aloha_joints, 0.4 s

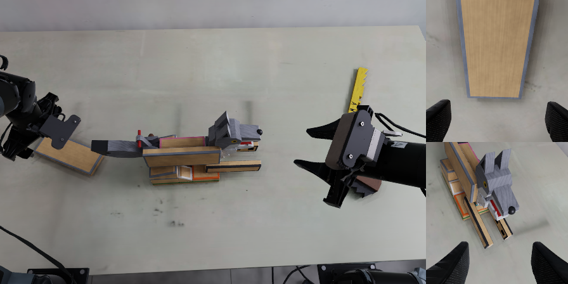R joints -4 56 -40 48 59 -92, 219 -179 247, 45 61 -65, 88 -42 21, 52. L joints 5 108 -60 20 45 103, 337 382 65, 10 25 -96, -93 38 0, 84. Camera 4 0 717, 44 -3 -90, -2 -100 2
[0.086, 1.877, -1.049, 0.350, 0.778, 1.804, 0.84, -0.073, 0.979, -0.693, 0.837, 1.033, -1.610, 0.52]

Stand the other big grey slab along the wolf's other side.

[0.100, 1.920, -1.036, 0.359, 0.710, 1.802, 0.85, -0.073, 0.979, -0.693, 0.837, 1.033, -1.610, 0.54]
